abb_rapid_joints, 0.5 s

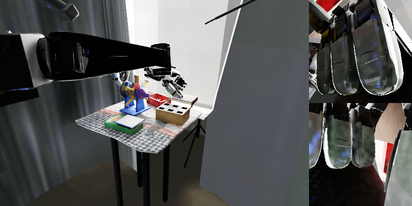R joints -11 -100 102 -68 -48 -29, 614 -145 95, 0 0 -100, -100 -10 0, 14, tips 52 93 64, 58 55 70, 21 78 1, 33 77 -15, 45 76 -30. L joints 3 -56 63 44 30 6, 500 174 146, 1 -58 -82, 100 1 0, 15, tips 29 -100 67, 31 -62 74, 12 -85 1, 27 -83 -11, 43 -81 -24. Camera -200 -564 416, 75 55 -37, 59 -81 0
T_ROB_R: MoveAbsJ [-10.9,-100.3,102.3,-67.8,-48.1,-28.7], vmax, fine, tool0;
T_ROB_R: g_MoveTo 14.1;
T_ROB_R: Set_thumb [52.2,92.9,64.1];
T_ROB_R: Set_index [57.6,55.3,70.3];
T_ROB_R: Set_middle [21.4,78.4,1.3];
T_ROB_R: Set_ring [33.2,76.6,-14.6];
T_ROB_R: Set_little [45.5,76.0,-30.3];
T_ROB_L: MoveAbsJ [3.4,-55.6,62.5,44.4,30.5,5.7], vmax, fine, tool0;
T_ROB_L: g_MoveTo 14.9;
T_ROB_L: Set_thumb [28.6,-100.3,67.4];
T_ROB_L: Set_index [30.7,-62.1,73.6];
T_ROB_L: Set_middle [11.7,-84.8,1.2];
T_ROB_L: Set_ring [27.5,-83.1,-11.3];
T_ROB_L: Set_little [43.4,-81.3,-23.7];

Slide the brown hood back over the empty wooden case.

T_ROB_R: g_MoveTo 0.0;
T_ROB_R: Set_thumb [52.2,92.8,64.0];
T_ROB_R: Set_index [57.6,55.4,70.3];
T_ROB_R: Set_ring [33.1,76.6,-14.6];
T_ROB_L: MoveAbsJ [3.3,-56.5,62.3,45.7,31.5,4.2], vmax, fine, tool0;
T_ROB_L: g_MoveTo 0.0;
T_ROB_L: Set_thumb [28.5,-100.5,67.5];
T_ROB_L: Set_little [43.3,-81.2,-23.8];
